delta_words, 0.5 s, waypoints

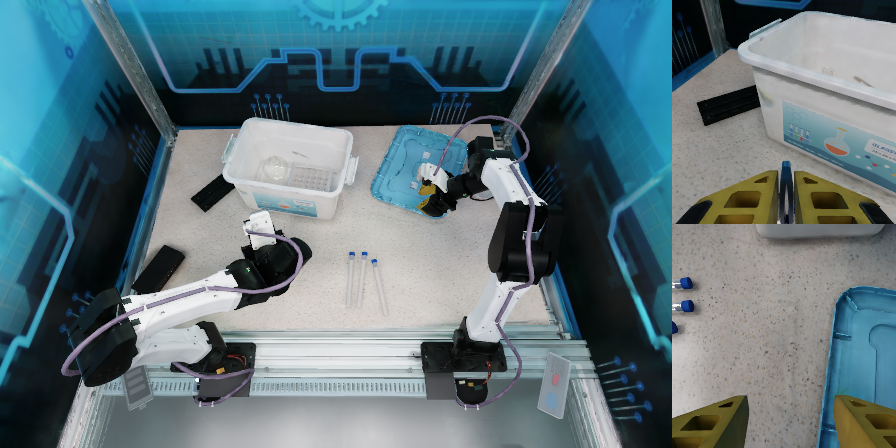R 228 827 547, -68 72 15, 20 -1 98, 40. L -183 771 434, -30 28 91, 95 -2 32, 5. Camera 959, 0 87 50, 100 0 0

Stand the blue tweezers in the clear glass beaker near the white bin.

R right 0 close 1 L left 4 down 13 near 2 ccw 1 tipleft 2 close 5
